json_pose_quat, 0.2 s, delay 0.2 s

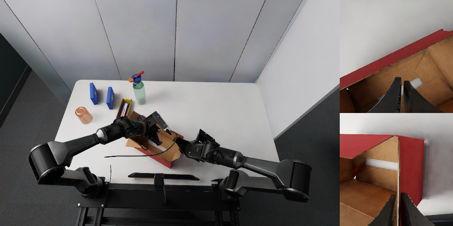R 145 -95 163, 38 37 -85, -37 -78 -50, 3. L 223 22 187, 35 -43 -83, -78 -62 -1, 0. Camera -158 -40 978, 51 1 -86, 2 -100 0
{"right": {"position": [0.145, -0.095, 0.163], "rotation": [0.234, -0.932, 0.236, -0.143], "gripper": 0.003}, "left": {"position": [0.223, 0.022, 0.187], "rotation": [0.124, 0.861, -0.416, 0.264], "gripper": 0.000}}

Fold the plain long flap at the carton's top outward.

{"right": {"gripper": 0.000}, "left": {"position": [0.258, -0.003, 0.161], "rotation": [0.111, 0.872, -0.407, 0.249]}}
